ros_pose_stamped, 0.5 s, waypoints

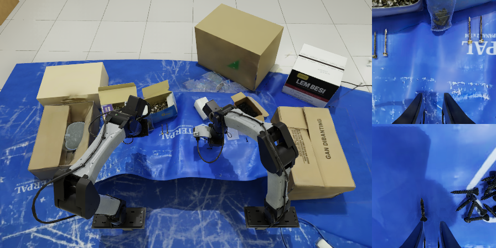R 312 -82 49, 0 17 -99, 100 -3 -1, 14. L 310 234 173, 43 4 -90, 8 -100 0, 18. Camera -185 32 988, 54 0 -84, 0 -100 -1
right_pose: {position: {x: 0.3122, y: -0.0818, z: 0.0487}, orientation: {x: -0.716, y: -0.693, z: -0.058, w: 0.060}}
right_gripper: {position: 0.0143}
left_pose: {position: {x: 0.3095, y: 0.2336, z: 0.1726}, orientation: {x: -0.974, y: -0.039, z: -0.222, w: 0.011}}
left_gripper: {position: 0.0175}

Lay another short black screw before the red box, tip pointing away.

right_pose: {position: {x: 0.3041, y: -0.0734, z: 0.0473}, orientation: {x: -0.703, y: -0.705, z: -0.059, w: 0.075}}
right_gripper: {position: 0.0147}
left_pose: {position: {x: 0.3104, y: 0.2327, z: 0.1723}, orientation: {x: -0.974, y: -0.039, z: -0.223, w: 0.011}}
left_gripper: {position: 0.0184}
